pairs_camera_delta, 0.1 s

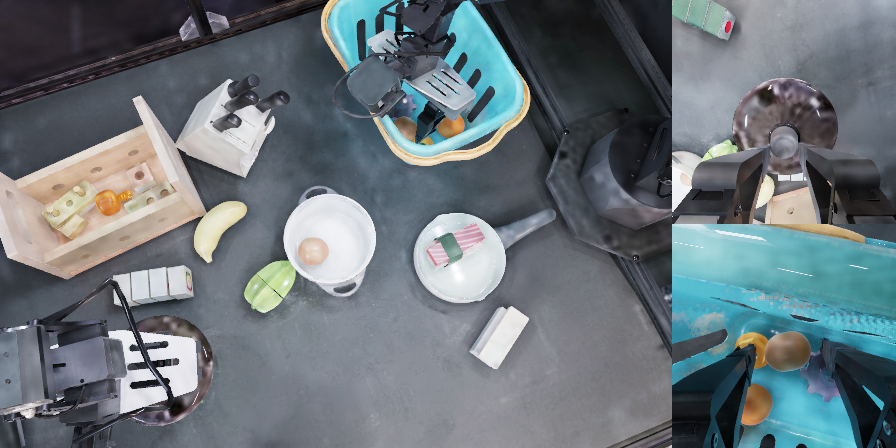R 96 -138 745, -14 55 82, -67 -67 33, 49. L -190 142 544, 1 27 96, -99 11 -2, 26. Camera 704, 1 -27 -96

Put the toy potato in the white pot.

R: position x=+2 y=+1 z=+0 rotation rx=-0.1 ry=+0.0 rz=+0.1 grip=-42 | L: grip=-26
